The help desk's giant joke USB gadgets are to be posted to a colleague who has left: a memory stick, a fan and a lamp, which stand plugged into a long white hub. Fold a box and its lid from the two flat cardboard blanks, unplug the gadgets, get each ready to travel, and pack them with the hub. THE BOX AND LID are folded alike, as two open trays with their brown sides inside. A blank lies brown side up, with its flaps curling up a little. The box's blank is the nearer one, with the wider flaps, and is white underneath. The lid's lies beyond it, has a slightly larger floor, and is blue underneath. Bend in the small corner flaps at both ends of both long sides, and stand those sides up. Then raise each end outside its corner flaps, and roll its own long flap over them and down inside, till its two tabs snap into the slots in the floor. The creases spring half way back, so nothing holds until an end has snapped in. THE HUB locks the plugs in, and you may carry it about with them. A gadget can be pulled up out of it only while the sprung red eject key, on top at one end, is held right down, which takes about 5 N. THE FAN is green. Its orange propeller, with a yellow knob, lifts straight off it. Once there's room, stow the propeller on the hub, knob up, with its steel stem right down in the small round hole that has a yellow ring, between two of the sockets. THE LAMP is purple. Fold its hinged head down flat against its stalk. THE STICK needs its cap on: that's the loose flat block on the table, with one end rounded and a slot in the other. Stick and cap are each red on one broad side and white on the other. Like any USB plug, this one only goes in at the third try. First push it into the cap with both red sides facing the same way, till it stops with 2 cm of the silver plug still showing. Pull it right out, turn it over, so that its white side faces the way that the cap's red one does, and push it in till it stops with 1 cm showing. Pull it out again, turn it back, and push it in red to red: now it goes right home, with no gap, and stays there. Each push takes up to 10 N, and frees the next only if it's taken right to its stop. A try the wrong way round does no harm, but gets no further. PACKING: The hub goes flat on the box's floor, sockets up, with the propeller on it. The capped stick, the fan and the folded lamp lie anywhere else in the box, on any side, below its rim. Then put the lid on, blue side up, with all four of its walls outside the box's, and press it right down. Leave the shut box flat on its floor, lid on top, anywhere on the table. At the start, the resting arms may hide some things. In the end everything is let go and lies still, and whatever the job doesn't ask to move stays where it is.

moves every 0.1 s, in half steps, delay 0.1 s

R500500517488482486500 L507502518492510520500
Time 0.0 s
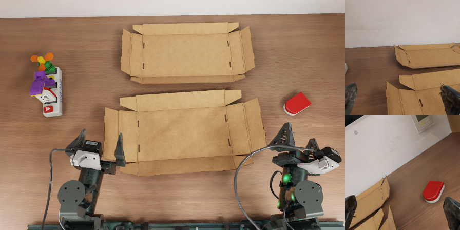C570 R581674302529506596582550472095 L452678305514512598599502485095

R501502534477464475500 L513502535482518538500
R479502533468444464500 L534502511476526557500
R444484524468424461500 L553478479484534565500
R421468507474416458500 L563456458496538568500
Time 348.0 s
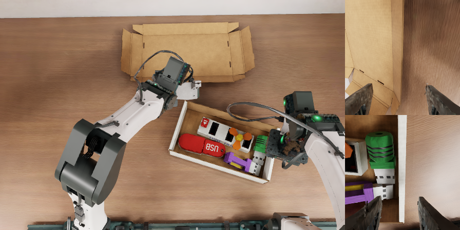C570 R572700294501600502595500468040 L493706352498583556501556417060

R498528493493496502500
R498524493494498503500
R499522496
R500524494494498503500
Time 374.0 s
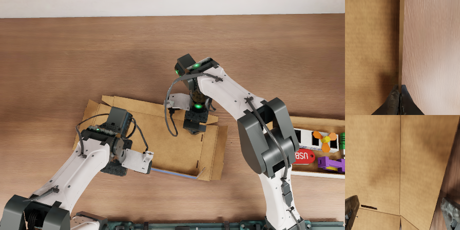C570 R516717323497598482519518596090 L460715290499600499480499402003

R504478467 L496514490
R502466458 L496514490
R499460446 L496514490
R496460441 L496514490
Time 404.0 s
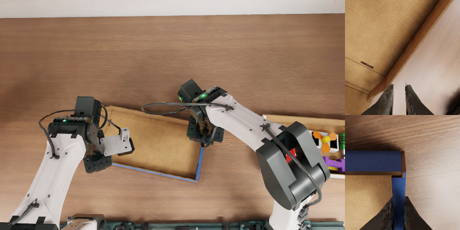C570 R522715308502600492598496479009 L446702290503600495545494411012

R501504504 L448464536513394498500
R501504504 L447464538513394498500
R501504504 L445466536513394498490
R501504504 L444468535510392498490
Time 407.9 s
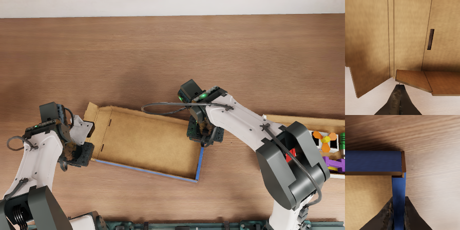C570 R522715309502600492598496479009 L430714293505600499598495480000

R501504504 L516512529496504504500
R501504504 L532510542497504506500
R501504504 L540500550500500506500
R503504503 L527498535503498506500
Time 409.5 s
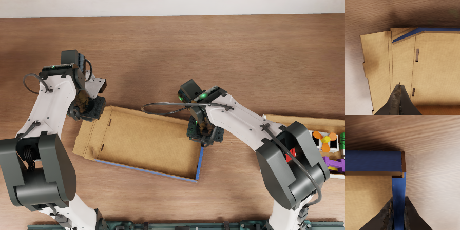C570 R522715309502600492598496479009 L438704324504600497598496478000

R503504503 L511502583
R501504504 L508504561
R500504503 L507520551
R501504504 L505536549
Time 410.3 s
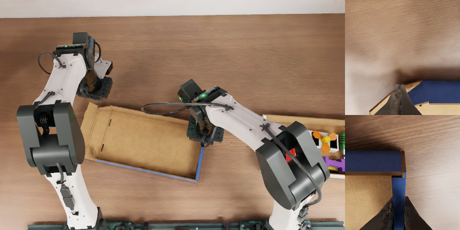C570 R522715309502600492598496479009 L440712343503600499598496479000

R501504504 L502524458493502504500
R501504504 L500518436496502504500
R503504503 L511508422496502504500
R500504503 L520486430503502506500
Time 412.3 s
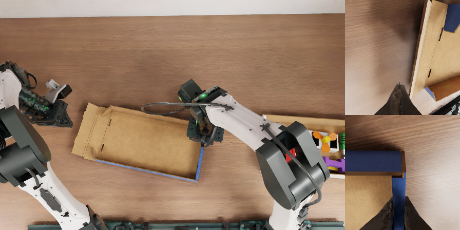C570 R522715309502600492598496479009 L419709318547587484586451487000

R503504503 L516528507507508479500
R503504503 L516520504507506484500
R501504504 L514518503505504489500
R501504504 L514522500503502491500
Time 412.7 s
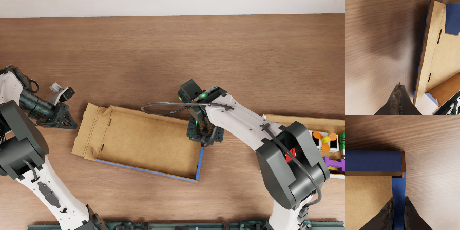C570 R522715309502600492598496479009 L421713319555582484580442485000

R501504504 L514524497501502493500
R501504504 L518526493500502492500
R501504504 L521528490498504490500
R501504501 L520526488497504492500
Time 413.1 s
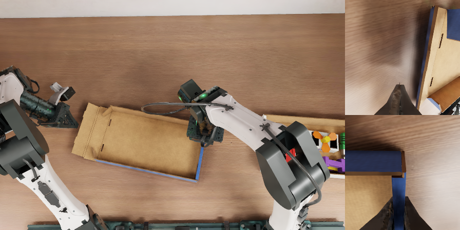C570 R522715309502600492598496479009 L421715320556581486580442484000

R501504504 L517520488498504493500
R503504503 L515516490498504493500
R503504503 L515514490498504493500
R503504503 L515514490498504493500
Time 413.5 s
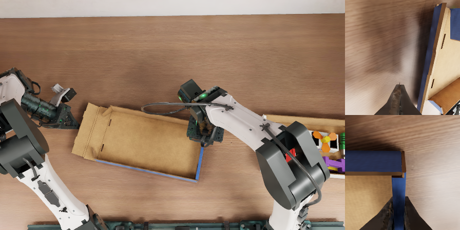C570 R522715309502600492598496479009 L422716320557581486579441484000

R501504501 L515514490500504494500
R501504501 L515514490500504494500
R503504503 L515512490497504494500
R501504504 L514510491499504496500
R503504503 L514510491499504496500
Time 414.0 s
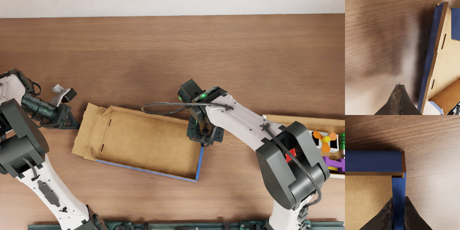C570 R522715309502600492598496479009 L422717320557581486579441484000

R501504504 L514510491499504496500
R501504504 L514510491499504496500
R501504504 L514510491499504496500
R501504504 L510508493499504496500
R503504503 L507506496
R501504504 L504504499
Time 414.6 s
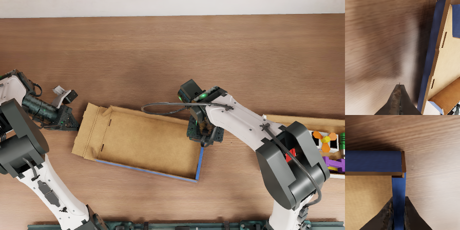C570 R522715309502600492598496479009 L423717319558580485579440484000

R501504504 L504504499
R501504504 L504504499
R503504503 L504504499
R501504504 L504502499
R501504504 L504502499
R503504503 L504502499
R503504503 L504502499
R501504504 L504502499
R503504503 L504502499
R501504504 L504502499
R501504504 L518496495
R501504501 L531490491
R503504503 L537476494
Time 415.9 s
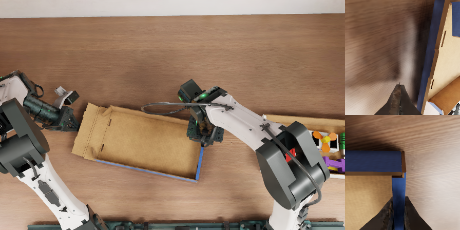C570 R522715309502600492598496479009 L425719318559579483577438484000

R503504503 L534458499
R503504503 L531444505509496506500
R500504503 L535442504510494504500
R501504504 L524456507507494504500
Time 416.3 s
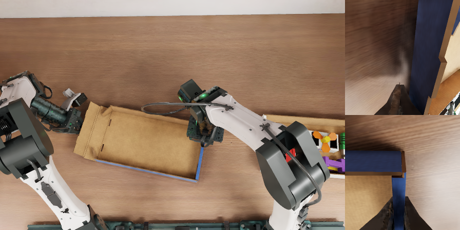C570 R522715309502600492598496479009 L432715315559578481576438483000

R503504503 L511468508506494503500
R501504504 L490486510506494503500
R501504504 L480494512506496503500
R503504503 L476500513506496503500
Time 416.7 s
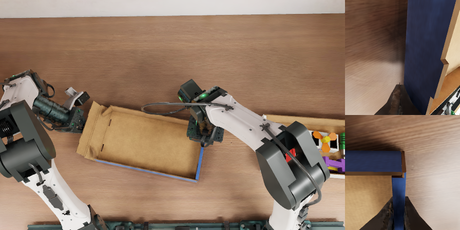C570 R522715309502600492598496479009 L433714315559578481577438484000

R501504504 L476500513506496503500
R503504503 L478506515506496503500
R500504503 L480508514506498503500
R501504504 L483510514506498503500
R503504503 L485512513506498503500
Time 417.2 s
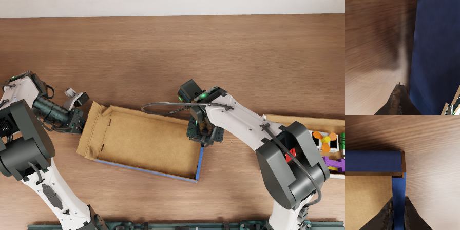C570 R522715309502600492598496479009 L432716315560578481576438484000

R501504501 L486512512506496503500
R501504504 L487510507
R503504503 L489506503
R501504501 L492504500
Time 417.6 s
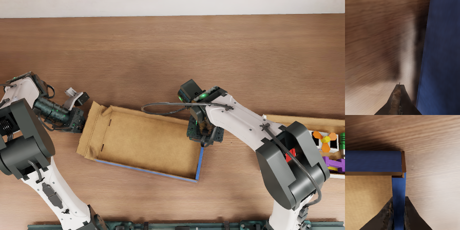C570 R522715309502600492598496479009 L431718317559579483577439482000

R500504503 L492502500
R503504503 L492502500
R503504503 L492500500
R501504504 L492500500
R503504503 L492502500
R503504503 L492500500
R500504503 L492500500
R500504503 L492500500
R503504503 L492500500
R501504504 L492500500
R503504503 L492500500
R503504503 L494500500
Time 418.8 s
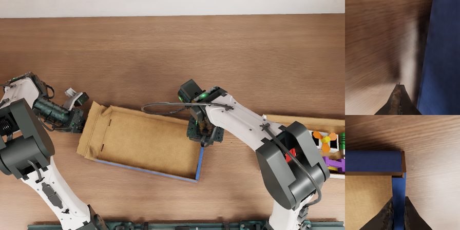C570 R522715309502600492598496479009 L431718317559579484577439483000

R503504503
R503504503
R503504503
R501504504 L511498497
R503504503 L525496494
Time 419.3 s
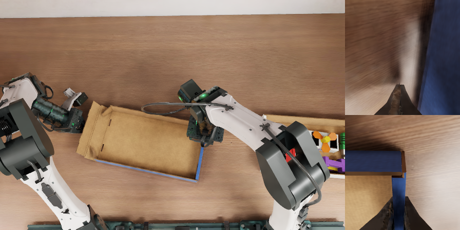C570 R522715309502600492598496479009 L431719317559579484577439483000

R503504503 L532486492502500510500
R501504504 L532472498505500521500
R503504503 L534462499509502531500
R501504504 L528460497508502538500
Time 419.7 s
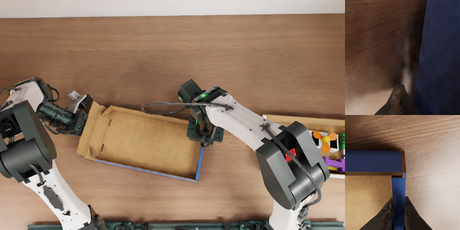C570 R522715309502600492598496479009 L436719316555582486581443482000

R500504503 L528462491506500539500
R503504503 L531468491506498539500
R501504504 L524474493503498528500
R503504503 L513480496500498517500
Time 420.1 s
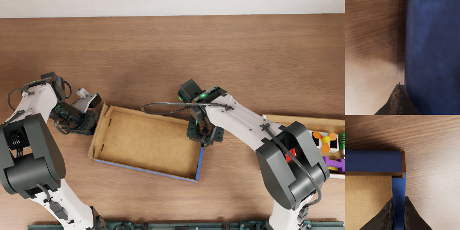C570 R522715309502600492598496479009 L439716315540591489589458480000

R501504504 L501472499500498511500
R501504504 L499458499503500511500
R501504504 L497444500504502513500
R503504503 L497434509507502513500
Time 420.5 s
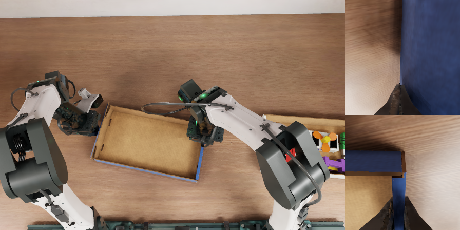C570 R522715309502600492598496479009 L440714313536592487591462482000

R501504504 L499444516509502511500
R503504503 L500458520510502510500
R501504504 L500468517509502508500
R503504503 L502470516509502506500
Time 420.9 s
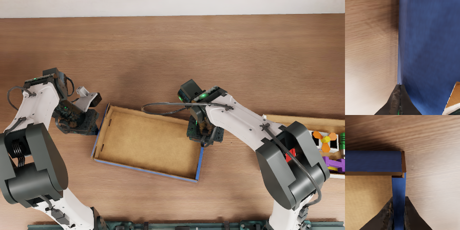C570 R522715309502600492598496479009 L439710313535593487591463482000

R501504504 L513470513510502510500
R500504503 L524470509510502513500
R503504503 L528472508509502506514
R501504504 L527478501506502497512
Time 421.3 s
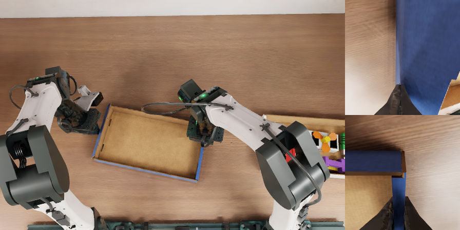C570 R522715309502600492598496480009 L441709313532594488592466481002

R500504503 L517492500501500490526
R500504503 L517500500500500483518
R501504504 L518508501501502487516
R501504504 L517518500503502494508
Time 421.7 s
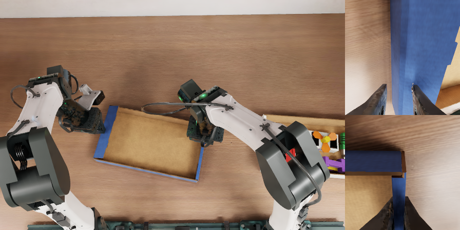C570 R522715309503600492598496480009 L442709314534593489592464482031

R500504503 L518522495503504511505
R500504503 L515524495505504527500
R501504504 L508518494506502537500
R501504504 L498512493506500539500
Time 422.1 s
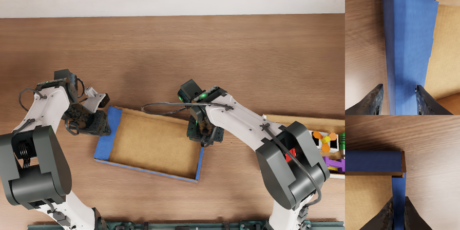C570 R522715309503600492598496480009 L445714314532594490592467479037

R500504503 L489504495506496539500
R500504503 L483504497508496541483
R501504504 L479504499508496544483
R501504504 L483502497506498537491
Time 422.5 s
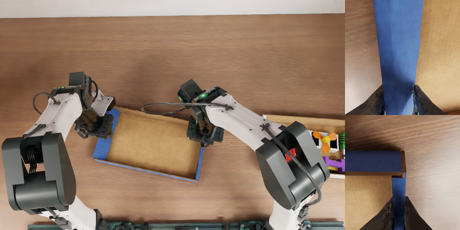C570 R522715309503600492598496480009 L444717314513599495597486478022

R500504503 L489498497503498525488
R500504503 L489496497503498517488
R501504504 L493492496502500513484
R503504503 L497492494502502510488
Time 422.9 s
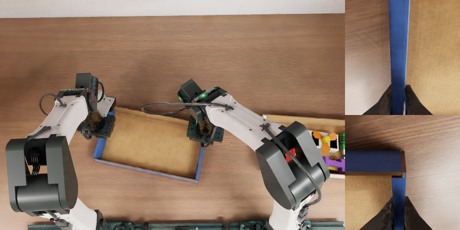C570 R522715309503600492598496480009 L443718314505600496598494479011

R500504503 L500492494502502507492
R500504503 L500492494500502506492
R503504503 L500492494500502506492
R503504503 L500492494
R500504503 L499492496501502504492
R500504503 L499492496501502504492
R503504503 L500492494
R501504504 L500492494500502506492
R501504504 L500492494
R501504504 L500492494
R503504503 L500492497
R500504503 L499492496
R501504501 L499492496
R503504503 L499492496
R503504503 L499492496
R503504503 L499492496
R501504504 L500492497
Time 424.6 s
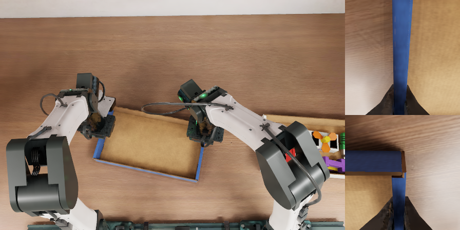C570 R522715309503600492598496480009 L443718314503600496598496479009

R500504503 L500492497
L499492499
R501504501 L500492500
R501504501 L500492500
R501504501 L500492500
R501504501 L500492500
R501504501 L500492500
R501504501 L500492500
R501504501 L500494500
